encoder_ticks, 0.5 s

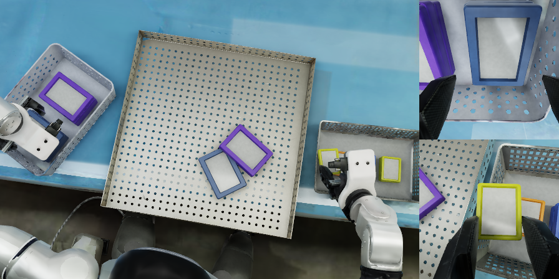R joints -19 -70 4 -5 66 59 17, 306 -242 91, 56 33 -76, 35 -92 -15, 38. L joints -69 94 -90 24 4 -33 -54, 227 372 81, 5 13 -99, -93 38 0, 78. Camera 135 -35 966, 19 5 -98, 25 -97 0
1828,1248,2092,1992,2801,2716,2239,38,1265,3118,1021,2320,2089,1677,1436,78

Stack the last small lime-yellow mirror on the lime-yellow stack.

1738,1244,2200,2266,2620,2573,2416,22,1265,3118,1021,2320,2089,1677,1436,78
